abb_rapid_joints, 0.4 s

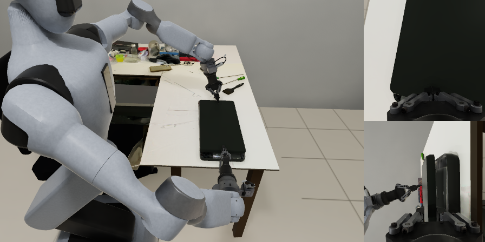R joints 1 69 -87 54 143 -31 -54, 512 106 44, 11 99 -8, -2 -8 -100, 21. L joints 147 22 -89 -74 -22 4 44, 548 467 46, 30 -14 -94, -95 -13 -28, 0. Camera 300 -619 775, 3 78 -62, 100 -4 0
T_ROB_R: MoveAbsJ [1.3,68.5,-86.8,54.2,142.7,-30.8,-53.5], vmax, fine, tool0;
T_ROB_R: g_MoveTo 20.9;
T_ROB_L: MoveAbsJ [147.1,21.7,-88.8,-74.1,-21.8,4.1,44.0], vmax, fine, tool0;
T_ROB_L: g_MoveTo 0.0;

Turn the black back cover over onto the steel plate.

T_ROB_R: MoveAbsJ [3.5,66.9,-87.2,58.3,143.9,-29.5,-48.3], vmax, fine, tool0;
T_ROB_R: g_MoveTo 23.0;
T_ROB_L: MoveAbsJ [147.2,21.7,-88.6,-74.2,-21.8,4.0,44.2], vmax, fine, tool0;
